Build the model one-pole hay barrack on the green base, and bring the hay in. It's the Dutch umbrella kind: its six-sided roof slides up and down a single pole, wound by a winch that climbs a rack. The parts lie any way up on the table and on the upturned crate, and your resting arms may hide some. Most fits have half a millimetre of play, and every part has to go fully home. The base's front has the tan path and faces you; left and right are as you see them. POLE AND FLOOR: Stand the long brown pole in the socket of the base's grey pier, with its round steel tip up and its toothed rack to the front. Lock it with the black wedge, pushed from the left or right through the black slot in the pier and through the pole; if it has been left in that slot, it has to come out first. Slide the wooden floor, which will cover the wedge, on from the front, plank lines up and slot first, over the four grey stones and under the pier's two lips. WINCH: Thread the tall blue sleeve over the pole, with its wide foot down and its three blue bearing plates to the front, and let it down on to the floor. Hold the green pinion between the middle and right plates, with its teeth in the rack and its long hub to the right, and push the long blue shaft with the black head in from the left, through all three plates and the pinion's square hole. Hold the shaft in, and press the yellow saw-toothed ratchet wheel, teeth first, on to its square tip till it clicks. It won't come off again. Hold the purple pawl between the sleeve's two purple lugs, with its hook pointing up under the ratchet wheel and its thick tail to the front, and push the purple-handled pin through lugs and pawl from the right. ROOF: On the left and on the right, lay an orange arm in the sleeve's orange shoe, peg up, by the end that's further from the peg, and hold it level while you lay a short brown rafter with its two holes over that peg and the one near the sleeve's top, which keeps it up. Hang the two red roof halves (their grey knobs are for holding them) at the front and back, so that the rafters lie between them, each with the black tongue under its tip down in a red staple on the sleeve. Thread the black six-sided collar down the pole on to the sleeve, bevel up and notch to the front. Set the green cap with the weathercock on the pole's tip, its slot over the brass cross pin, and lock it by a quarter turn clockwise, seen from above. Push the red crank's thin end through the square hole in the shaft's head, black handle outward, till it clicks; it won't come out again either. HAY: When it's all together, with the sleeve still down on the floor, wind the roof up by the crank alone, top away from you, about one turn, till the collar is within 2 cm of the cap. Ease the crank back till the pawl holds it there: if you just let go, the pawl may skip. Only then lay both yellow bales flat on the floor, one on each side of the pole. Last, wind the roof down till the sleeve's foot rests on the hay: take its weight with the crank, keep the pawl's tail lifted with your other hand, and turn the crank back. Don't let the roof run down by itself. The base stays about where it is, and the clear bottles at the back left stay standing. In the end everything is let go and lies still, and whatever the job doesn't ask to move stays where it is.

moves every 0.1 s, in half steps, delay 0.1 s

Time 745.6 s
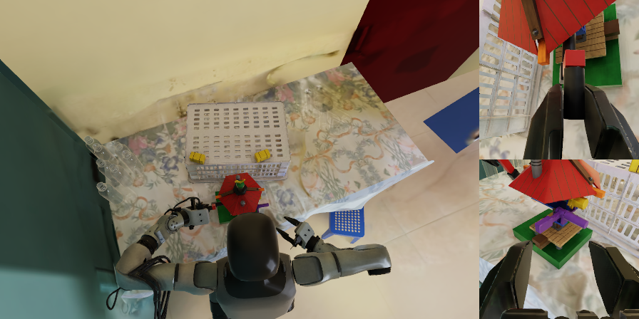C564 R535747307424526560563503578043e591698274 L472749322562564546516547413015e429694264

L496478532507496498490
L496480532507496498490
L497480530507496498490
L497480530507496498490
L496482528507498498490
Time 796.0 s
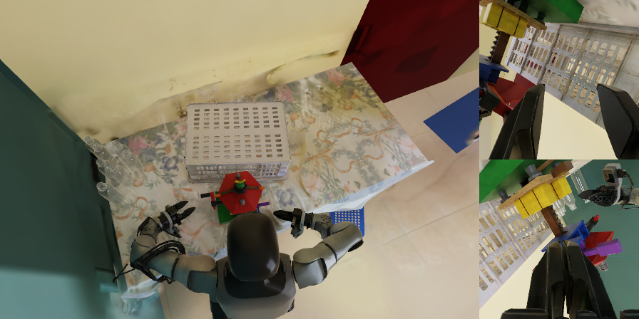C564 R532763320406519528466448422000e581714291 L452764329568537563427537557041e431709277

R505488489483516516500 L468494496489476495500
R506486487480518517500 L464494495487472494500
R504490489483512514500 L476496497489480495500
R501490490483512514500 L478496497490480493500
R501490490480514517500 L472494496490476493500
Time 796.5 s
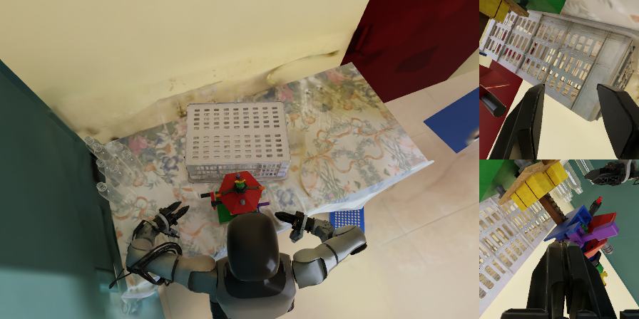C564 R533760319407513535465437431000e583713289 L447763329559540570421544542041e430705274

R504488489478518518500 L466492494488472492500
R501488490475518520500 L466492494486472490500
R499488489475518521500 L466494494486470490500
R497490489477516520500 L469494492486472490500
R497490491475516521500 L469494491485472489500
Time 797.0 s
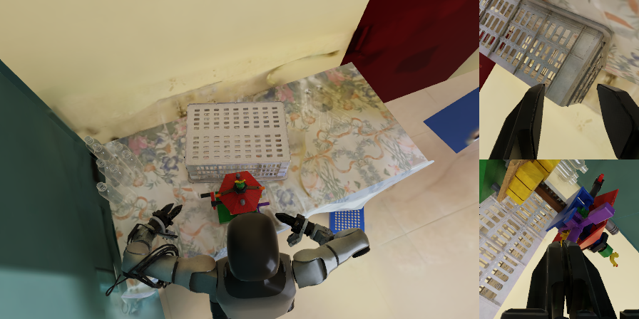C564 R533757318411507545466423446000e584712287 L439761328546543578417552520041e429701271

R495490490472518523500 L469494491485470489500
R495494490475514520500 L476496490486474490500
R493494489474516523500 L476496488485472487500
R492494491471518527500 L473496487482468484500
R494496492477512520500 L480498490487476488500
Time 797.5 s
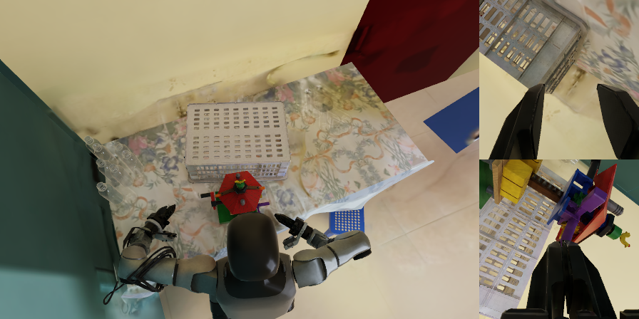C564 R532755317417503555473410465000e585712285 L432759326532549581420559496041e429697268

R490496491475512521500 L485500487485476487500
R486498490470514524500 L484498485482470484500
R485498489463518531500 L485496481477466478500
R483500488463518532500 L491498481476466476500
R481502488461518532500 L498500479475468473500
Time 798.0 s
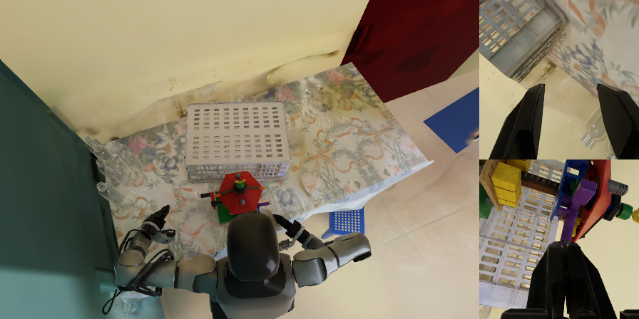C564 R530755317423501564487402486000e585714284 L429758323520556580431566470041e429693264

R481504488461516530500 L504498480475468471500
R479506487461516530500 L514498481476472470500
R479508487460516529500 L520496483474474469500
R479510485460514527500 L529494486475478467500
R479510485463512526500 L535492490477480468500
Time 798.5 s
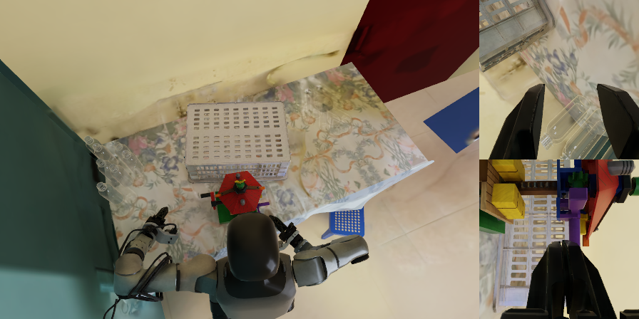C564 R527756316432505573506401512000e584716283 L431758319516567572455570445041e430689260

R484508485471508520500 L527494494482486476500
R485506487476508518500 L528492496486490477500
R486506485476506516500 L530490499486492477500
R484506485476506516500 L534488500485492474500
R488504486481504513500 L525490499491494482500
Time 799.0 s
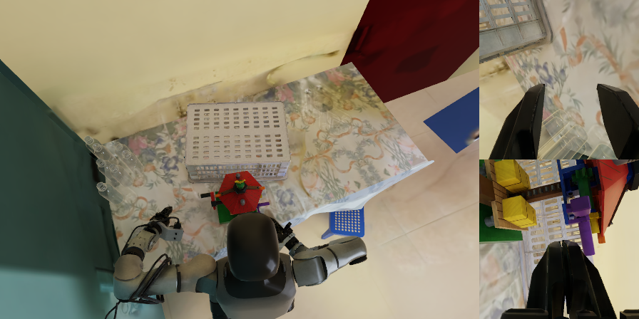C564 R524758315435510576517405527000e584718282 L437756319522572565474569433041e431688258

R488504486484504512500 L525490501491496482500
R488504486484504512500 L528488504491496482500
R486506483481504513500 L531484508490496478500
R486506483481504513500 L534484506490498478500
R488504486484502512500 L536484507490500478500
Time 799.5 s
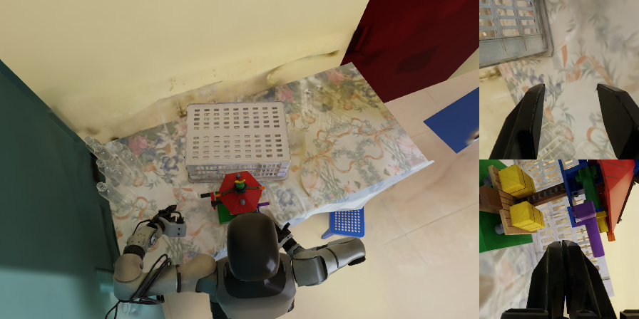C564 R523759314437513577523409534000e583719282 L443754319530574561485566427041e431688258

R488502486484502510500 L532484510491500481500
R488502486484502510500 L532482512491498481500
R488502486486502510500 L532482512492498479500
R490502486489502509500 L529484509495500482500
R491500487491500508500 L528484511495500482500
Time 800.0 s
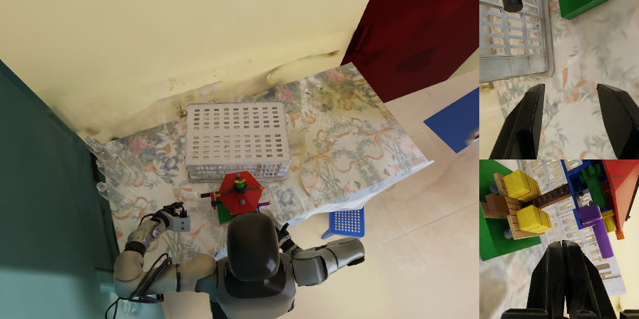C564 R522760313438516577527412540000e583720282 L450751321541572556495563422041e430689260

R493500487492500506500 L525482514495500484500
R493500487494500505500 L526480517493500481500
R495500488494500505500 L525480514495500482500
R495498488494500505500 L523480513495500484500
R495498488494500505500 L515484511497500489500
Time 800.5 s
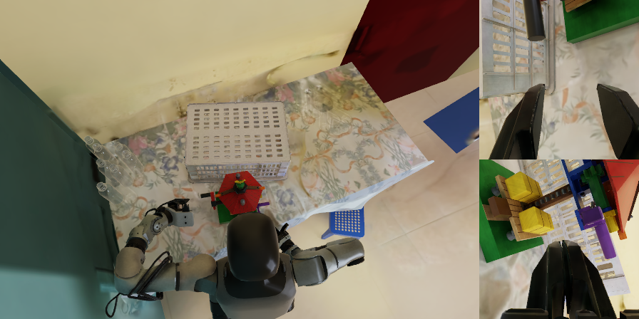C564 R522760313438516577528413541000e583720282 L455748323549570552503558419041e430690262

R495498488494500505500 L515486511497500489500
R495500490494500505500 L515488511497500489500
R495500490494500505500 L517486514497500489500
R495500488495500503500 L513484512499500489500
R495500488 L511486512499500489500
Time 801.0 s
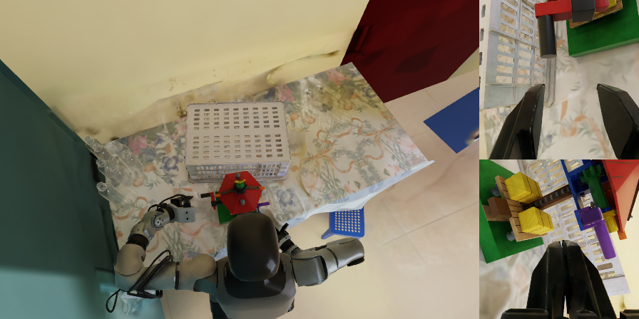C564 R521760313438516577528413541000e583720282 L458746325555568549507555417041e430691264

R495500488 L511486512499500491500
R495500488494500505500 L512486510500500492500
R495500488494500505500 L510488509500500494500
R495500488494500505500 L510490509500500494500
R495500488494500505500 L510490509500500494500
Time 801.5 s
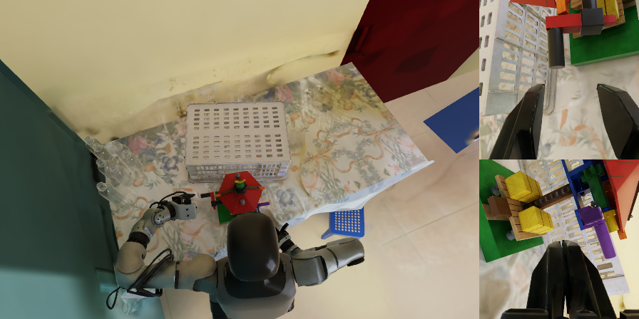C564 R522760313438516577528413541000e583720282 L461745326558566548510553416041e430691265

R495500488494500505500 L508490509500500494500
R494498492 L508488509500500494500
R495498494 L507488511500500492500
R497500495 L507488511500500492500
R499500497 L509488511500500492500
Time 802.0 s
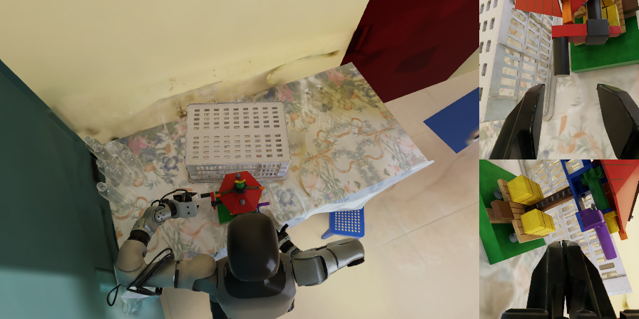C564 R521759312438517577529414542000e583720281 L462744328561564547512551415041e430692266

L510488509498500493500
L510488509500500494500
L506490508
L502492507
L502492507
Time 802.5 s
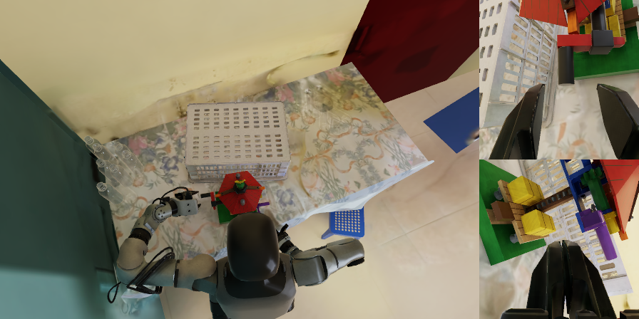C564 R521759312438517577530414542000e583720281 L464743328563563546514549414041e430692267

L503492505
L501492504
L501492504
L501492504
L501492504
L501492504
L501492504
L501494504
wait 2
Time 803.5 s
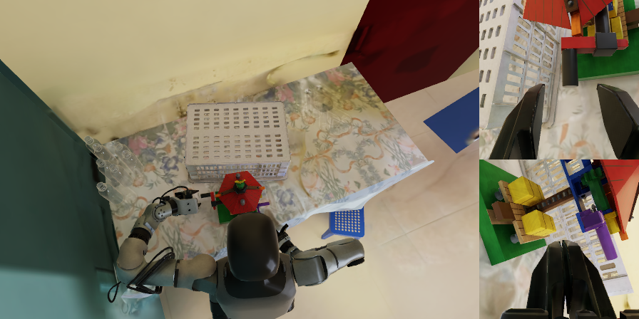C564 R521759312438517577530415543000e583720281 L464742329564562546514550414041e430692268

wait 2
R495500503 L506506502501500498500
R492502506 L511510505
R491502510 L513514506501500496500
R491500514 L510518503
R493500517 L508520500500498500500
